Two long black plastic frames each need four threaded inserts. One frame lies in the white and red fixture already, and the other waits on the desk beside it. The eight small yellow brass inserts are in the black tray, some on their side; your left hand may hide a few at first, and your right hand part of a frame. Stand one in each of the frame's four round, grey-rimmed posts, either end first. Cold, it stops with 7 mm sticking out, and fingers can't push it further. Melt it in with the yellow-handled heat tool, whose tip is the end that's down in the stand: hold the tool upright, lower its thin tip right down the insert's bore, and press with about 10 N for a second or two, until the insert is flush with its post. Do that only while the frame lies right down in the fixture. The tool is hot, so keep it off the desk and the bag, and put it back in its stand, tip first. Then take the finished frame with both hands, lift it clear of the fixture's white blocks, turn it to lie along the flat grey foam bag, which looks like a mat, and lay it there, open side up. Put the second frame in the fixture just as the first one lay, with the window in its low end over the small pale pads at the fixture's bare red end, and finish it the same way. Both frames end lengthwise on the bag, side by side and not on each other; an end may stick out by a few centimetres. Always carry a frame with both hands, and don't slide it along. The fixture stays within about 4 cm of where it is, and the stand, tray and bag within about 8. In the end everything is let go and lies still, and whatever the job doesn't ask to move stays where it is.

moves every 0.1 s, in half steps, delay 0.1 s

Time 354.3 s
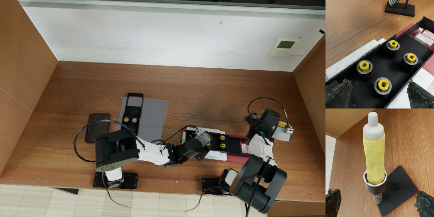C558 R634694347572554543493567426076 L553702329578537550556493418069

L457478482530558468525
L461478476532562468518
L479496475521548485508
L494518470510534501500
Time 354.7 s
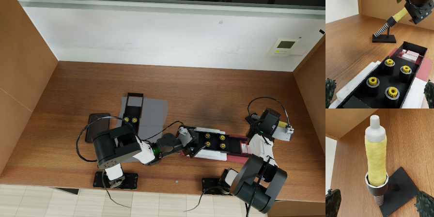C558 R635694347572554543493568427076 L545698330593512535535497406093

L505502474506522502500
L503494488506512500500
L500496496504506500500
L500496500
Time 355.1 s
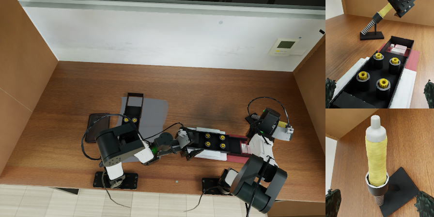C558 R635694347573554543493568427076 L546699327596513526527499404093

L498496502
L498496502
L498496502
hold
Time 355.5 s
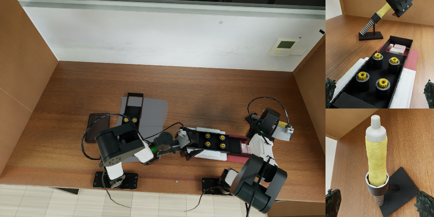C558 R634694347573554543493568427076 L545699327596513525526500403093

L500496502
L500496502
L500496502
L500496500
R525512511500494500485 L500496500
R547524524502490500485 L500496500
R556536531500486502487 L500496500
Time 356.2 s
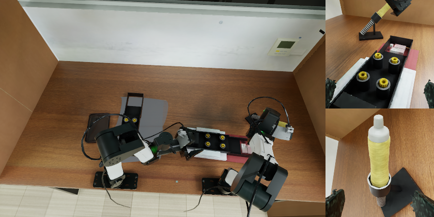C558 R638695349573552544494569428062 L545699327596513525526500403093

R552540529496486504493 L500496500
R544536532496486502500
R542532532498490500500
R531526522498492500500
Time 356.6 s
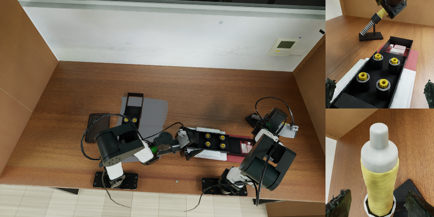C558 R645700354571554546495569428055 L545698327596513525526500403093

R523520513498494500500
R514508505
R510502501
R506500498498496500460
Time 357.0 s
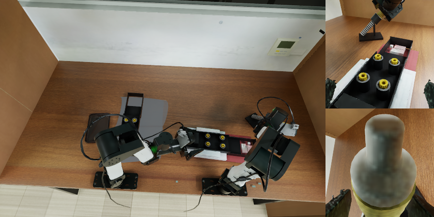C558 R648704357570554547496568427055 L545698327596512525526500403093

R506500496498498500460
R506502496498498500466
R504498498500498500475
R504498498500498500475
